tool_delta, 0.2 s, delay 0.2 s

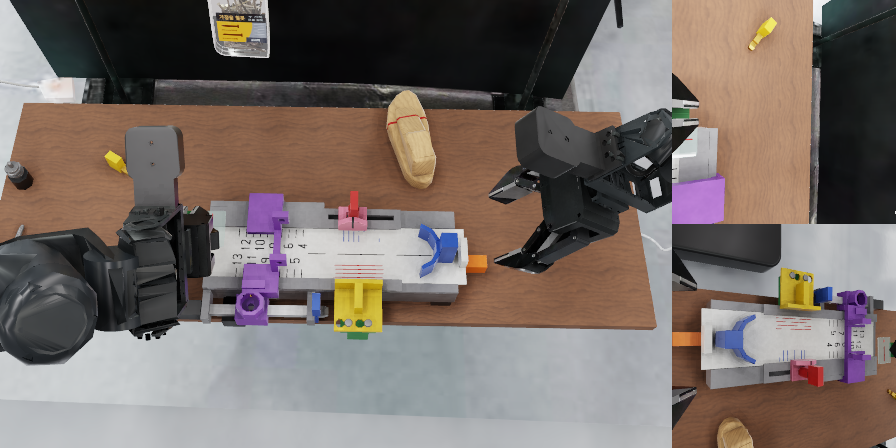R 181 719 331, -58 82 1, 2 -1 100, 71. L -166 754 357, -1 77 64, 100 1 1, 8. Camera 936, 0 91 42, 100 0 0

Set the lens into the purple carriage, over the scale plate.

R500500500500500500499 L484510497499499502492
